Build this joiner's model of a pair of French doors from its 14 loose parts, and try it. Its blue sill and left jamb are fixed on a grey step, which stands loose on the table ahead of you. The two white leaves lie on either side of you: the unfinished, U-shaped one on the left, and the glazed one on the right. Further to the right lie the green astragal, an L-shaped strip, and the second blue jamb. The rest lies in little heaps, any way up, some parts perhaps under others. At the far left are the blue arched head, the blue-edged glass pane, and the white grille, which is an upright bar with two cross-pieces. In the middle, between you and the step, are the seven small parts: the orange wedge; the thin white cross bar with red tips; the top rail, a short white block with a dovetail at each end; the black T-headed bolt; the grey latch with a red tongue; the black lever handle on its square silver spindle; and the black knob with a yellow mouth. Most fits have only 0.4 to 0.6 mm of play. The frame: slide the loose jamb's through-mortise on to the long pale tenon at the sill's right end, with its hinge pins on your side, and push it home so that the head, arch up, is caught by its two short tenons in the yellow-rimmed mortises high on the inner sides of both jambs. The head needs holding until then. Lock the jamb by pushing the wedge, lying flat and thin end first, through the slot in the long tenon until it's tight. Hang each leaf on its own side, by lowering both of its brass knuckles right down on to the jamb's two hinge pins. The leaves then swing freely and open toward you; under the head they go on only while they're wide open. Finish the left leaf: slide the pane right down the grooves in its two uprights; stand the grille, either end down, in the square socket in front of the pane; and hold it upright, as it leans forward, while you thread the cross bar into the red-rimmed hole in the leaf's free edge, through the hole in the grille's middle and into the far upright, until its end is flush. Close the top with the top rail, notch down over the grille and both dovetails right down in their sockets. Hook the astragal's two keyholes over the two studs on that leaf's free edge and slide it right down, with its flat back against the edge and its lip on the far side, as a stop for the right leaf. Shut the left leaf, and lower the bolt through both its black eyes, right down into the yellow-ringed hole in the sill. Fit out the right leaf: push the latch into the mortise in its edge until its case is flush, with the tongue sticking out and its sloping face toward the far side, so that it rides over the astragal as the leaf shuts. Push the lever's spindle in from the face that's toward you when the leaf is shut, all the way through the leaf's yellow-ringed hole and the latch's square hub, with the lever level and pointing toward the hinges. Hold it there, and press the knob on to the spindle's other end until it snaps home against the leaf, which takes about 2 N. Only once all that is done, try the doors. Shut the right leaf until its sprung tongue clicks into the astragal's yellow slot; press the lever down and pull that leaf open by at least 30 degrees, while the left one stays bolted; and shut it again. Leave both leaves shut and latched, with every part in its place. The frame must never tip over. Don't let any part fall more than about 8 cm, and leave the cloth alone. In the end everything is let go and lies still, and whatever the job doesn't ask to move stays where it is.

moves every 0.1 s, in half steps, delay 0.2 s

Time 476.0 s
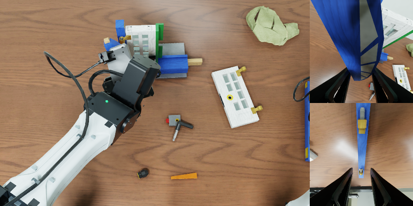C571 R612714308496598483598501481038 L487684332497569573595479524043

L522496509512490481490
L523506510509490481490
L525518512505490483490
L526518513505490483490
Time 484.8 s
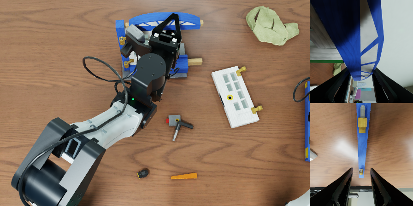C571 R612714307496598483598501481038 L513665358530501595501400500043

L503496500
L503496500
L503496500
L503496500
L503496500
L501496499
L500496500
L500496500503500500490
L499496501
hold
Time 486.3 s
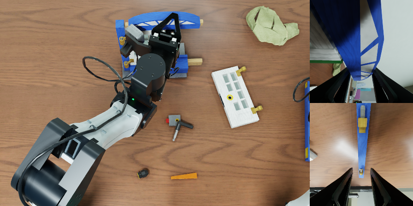C571 R612714307496598483598501481038 L513664358530500595500400500043

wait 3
L497502500
L497502500
L496502499
L493502499
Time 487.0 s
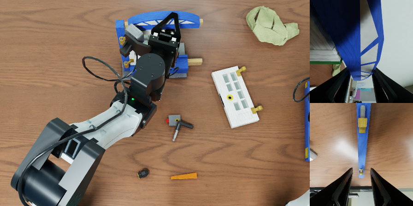C571 R612714307496598483598501481038 L513664358530499595501400499043

L493502499
L493502499
L491502498
L493502496
L491502498
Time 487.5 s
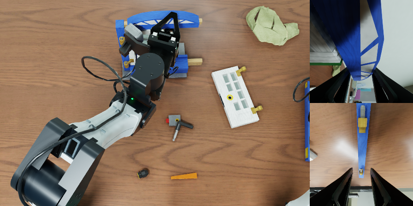C571 R612714307496598483598501481038 L513664358530499595501400499043

L491502498
L493502499
L493500499
L494500500
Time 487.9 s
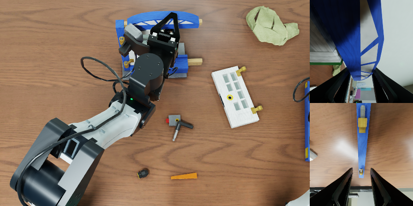C571 R612714307496598483598501481038 L512664358531499595501400499043

L494500500
L496498502
L496498502
hold
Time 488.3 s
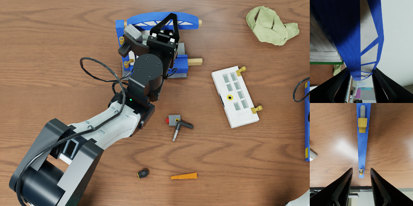C571 R612714307496598483598501481038 L512664357531499595501400499043

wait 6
L496498502
L494500503500496500490
L493500502
L492500503
L490500505500494500490
L490500505500494500490
L489500503500494500490
L487500505500494500490
L489500503500494500490
L490500505
L490500505
L490502505
L490500505
hold
hold
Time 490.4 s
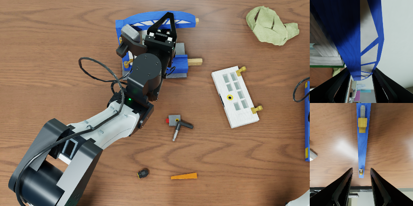C571 R612714307496598483598501481038 L510664358528499596500400499043

R501506501
R501512501
R501516501501500499500
R501522499
R501524499
R501518499
R500514497
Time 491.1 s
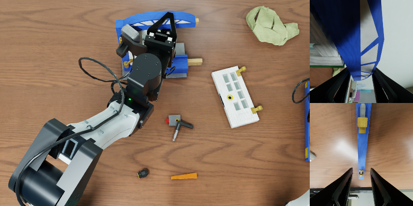C571 R612716307496599483598501481038 L510664358528499596500400499043

R500512497
R501512499
R500512500
R500512500
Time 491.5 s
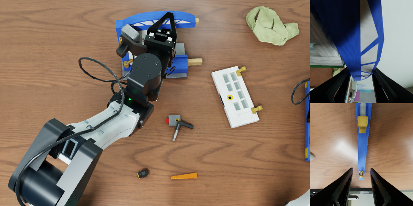C571 R611717307496599483598501481038 L510664358528499596500400499043

R500510497
R501506499
hold
hold
